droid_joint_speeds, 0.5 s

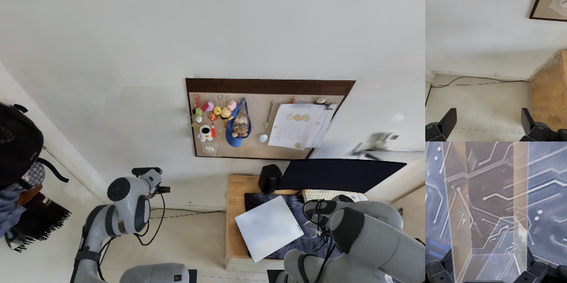R joints -40 -4 1 -163 0 159 32, 281 -532 51, -1 -1 -100, -94 -33 1, 90. L joints 4 -63 7 -159 3 123 6, 346 363 388, 47 -1 -88, 2 -100 2, 89. Camera -63 75 1153, 70 1 -71, 0 -100 -2

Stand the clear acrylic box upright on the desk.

[0.01, 0.00, -0.01, 0.00, 0.00, 0.00, 0.00, 0.04, 0.00, 0.00, 0.00, 0.00, 0.00, 0.00, 0.00, 0.01]
